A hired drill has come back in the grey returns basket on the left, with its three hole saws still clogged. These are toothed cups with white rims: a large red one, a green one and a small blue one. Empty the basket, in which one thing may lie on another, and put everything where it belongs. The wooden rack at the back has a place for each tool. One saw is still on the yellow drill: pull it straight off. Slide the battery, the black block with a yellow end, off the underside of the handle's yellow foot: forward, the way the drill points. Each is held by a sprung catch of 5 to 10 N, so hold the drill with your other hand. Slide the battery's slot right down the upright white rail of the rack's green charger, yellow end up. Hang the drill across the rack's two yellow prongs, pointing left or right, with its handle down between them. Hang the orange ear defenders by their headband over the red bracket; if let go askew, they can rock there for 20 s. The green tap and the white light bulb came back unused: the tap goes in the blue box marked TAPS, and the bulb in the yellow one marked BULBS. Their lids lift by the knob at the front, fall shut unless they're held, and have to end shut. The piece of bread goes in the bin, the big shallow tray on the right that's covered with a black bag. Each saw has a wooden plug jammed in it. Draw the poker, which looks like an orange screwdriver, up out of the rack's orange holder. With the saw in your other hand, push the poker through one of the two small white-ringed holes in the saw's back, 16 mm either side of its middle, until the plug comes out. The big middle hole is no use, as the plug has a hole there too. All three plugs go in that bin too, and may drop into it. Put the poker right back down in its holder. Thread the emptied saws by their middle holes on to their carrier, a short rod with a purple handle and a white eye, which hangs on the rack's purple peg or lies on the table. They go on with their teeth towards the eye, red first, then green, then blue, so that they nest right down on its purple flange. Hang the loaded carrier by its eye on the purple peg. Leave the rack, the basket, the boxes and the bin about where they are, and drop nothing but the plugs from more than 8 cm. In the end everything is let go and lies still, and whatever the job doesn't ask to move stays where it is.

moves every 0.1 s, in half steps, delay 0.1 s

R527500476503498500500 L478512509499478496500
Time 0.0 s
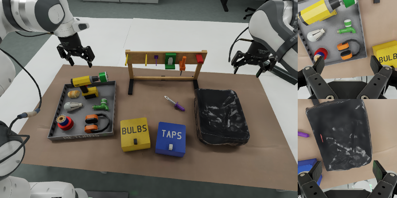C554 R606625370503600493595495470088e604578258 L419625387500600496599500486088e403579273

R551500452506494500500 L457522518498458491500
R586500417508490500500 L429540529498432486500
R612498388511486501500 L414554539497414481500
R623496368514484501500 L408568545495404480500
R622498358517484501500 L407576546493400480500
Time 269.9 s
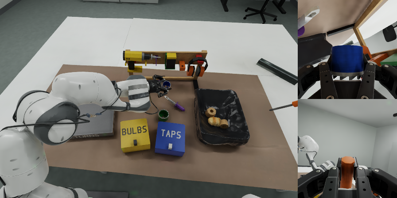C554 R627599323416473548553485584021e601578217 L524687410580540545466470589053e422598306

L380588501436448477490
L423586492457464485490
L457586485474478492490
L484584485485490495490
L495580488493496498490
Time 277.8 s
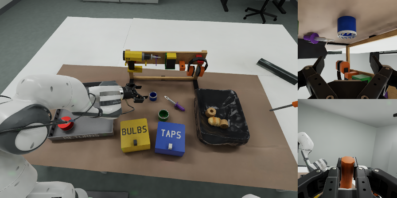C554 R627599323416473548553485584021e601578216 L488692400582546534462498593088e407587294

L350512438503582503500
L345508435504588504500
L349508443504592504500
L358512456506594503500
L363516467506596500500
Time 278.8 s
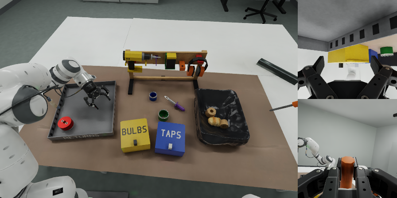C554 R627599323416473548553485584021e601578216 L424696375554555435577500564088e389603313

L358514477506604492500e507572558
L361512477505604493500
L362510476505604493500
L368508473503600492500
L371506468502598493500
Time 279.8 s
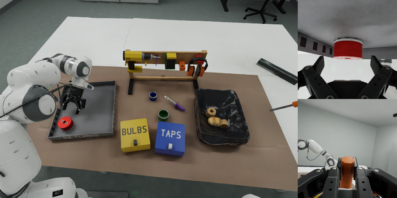C554 R627599323416473548553485584021e601578216 L375701366469556423594504465088e391606317

L505494485501512489500
L506496489501510489500
L506498489501510489500
L505496490500508492500
L506496492500504494500
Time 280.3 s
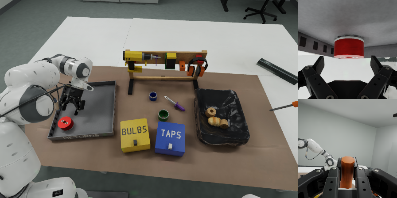C554 R627598323416473548553485584021e601578216 L375701365468557424592501461088e392604315

L504496496
L504498499
hold
L503504500
L503504500
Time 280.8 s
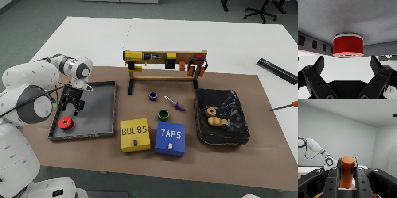C554 R627598323416473548553485584021e601578216 L375700364467557425592500460088e392602313

L504504502
L504504502
L504504502
L504504502
L503502503
L503502503
L501502504
L500502503
L500502503
L500502503
L501502504
L501502504
L499518496
L495532488
L491552478
L486564467
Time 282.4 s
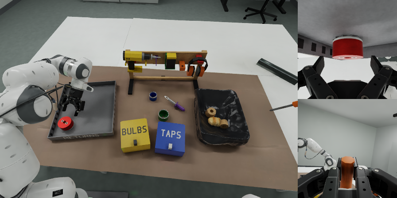C554 R627598323416473548553485584021e601578216 L375703364468558425592499460088e391603314

L482556457
L480542451
L479524449
L477510448503502506500
L476498449503502506500
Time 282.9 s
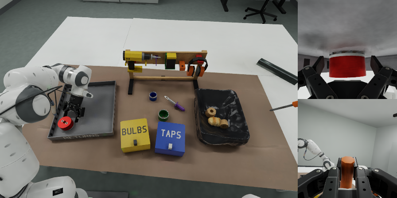C554 R627598323416473548553485584021e601578216 L373713357471557424592496462088e389603314

L474490448504504507500
L476484452504504507500
L477484453504504507500
L481484464504504507500
L483486472504504507500
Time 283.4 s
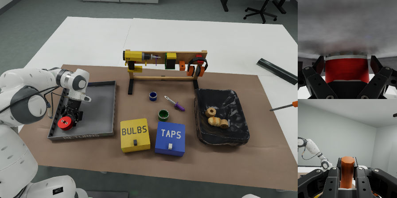C554 R627598323416473548553485584021e601578216 L371714352471557423593496462088e388601311

L485486481504504507500
L488486484504504507500
L487486485504504507500
L487486485504504507500
L487486485503504506500
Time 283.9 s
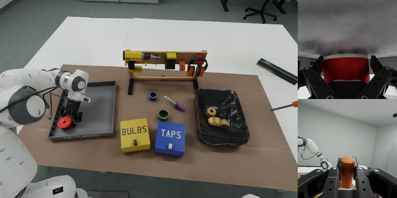C554 R627598323416473548553485584021e601578216 L371714350470558424592497462088e389599310

L491488490501504504500
L495492494
hold
hold
L501504504
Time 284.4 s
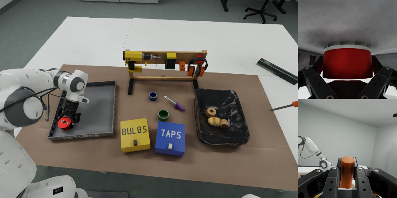C554 R627598323416473548553485584021e601578216 L369712349468558425592500461088e390597307

L501504504
L501504504
L501504504
L501504504
L501504504
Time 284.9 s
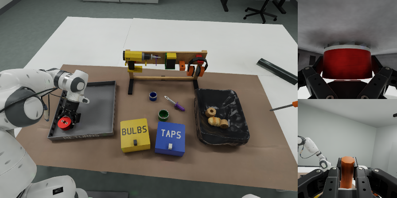C554 R627598323416473548553485584021e601578216 L369712349468558425592500460088e390597308

L501504504
L500504503
L500504503
L500504503
L501504504
L500504506
L500502506
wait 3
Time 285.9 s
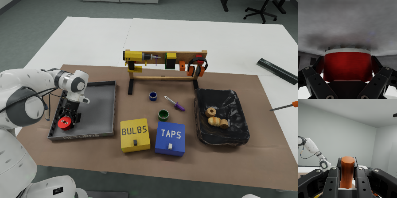C554 R627598323416473548553485584021e601578216 L369713349468558425592499460088e390598308

L500496497
L500496497
L500496497
R487512528496494490490 L500496497499500501460
R477524555494488481490 L500496497499500501460
R461544600490478468490 L500498497500500500460
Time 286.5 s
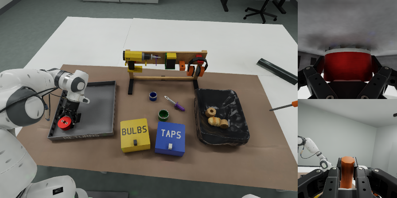C554 R625599325416475547552485584021e602578219 L369712349468557425592500460079e389598308

R450562636489468458490 L501498499500500500460
R448580657493460453490 L501498499500500500460
R450592666498452453490 L501498499500500500460
R461594654502452460490 L501490499
R472590639505454466490 L501482499
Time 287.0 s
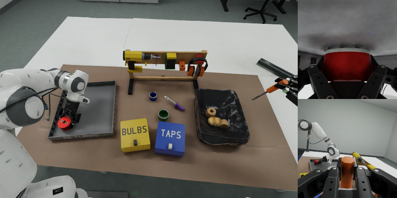C554 R612607349405495531532480593021e609576235 L369712349468557425592500460079e390597308

R485574603506462473490 L501448499
R496556568505468479490 L501416499
R507538532505478485490 L521386503503494500490
R512526508505484488490 L541366504503490497490
R513520494505488490490 L596382508506476495490
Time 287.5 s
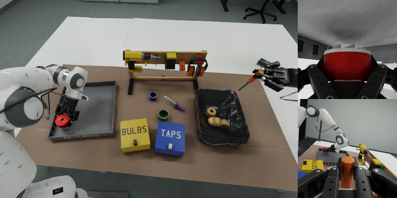C554 R608614365402503518517477596021e616579255 L370701350468555423593501463079e391596306

R512520489505488490490 L641408513507462493490
R511522488505490493490 L680440518507450493490
R512524489505490493490 L700464522507442493490
R513520494503492494490 L707474524505440493490
R511516498502494496490 L708480525503438494490
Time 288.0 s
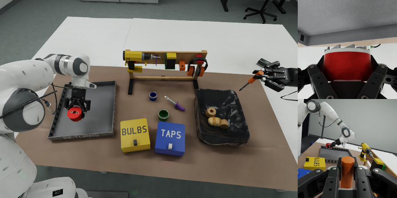C554 R609616364401505515513475596021e617579257 L402689353494561421600498491079e395593304

R507508502 L708482525502440493490
R503504503 L708484525502440490490
L710484524502442490490
L711484520502442490490
R497496497 L712484511501444489490
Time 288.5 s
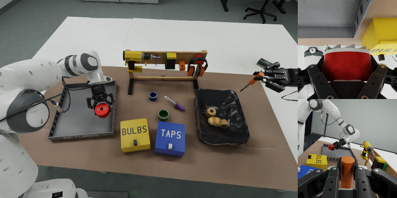C554 R610617364401506513511475596021e618580259 L442685357526561425596493527079e400593304

R497496497 L711486504501444489490
R497498497 L708482498501446489490
R497498497 L706478495501446489490
R497498497 L703472492500446492490
R497498497 L699470491500444492490
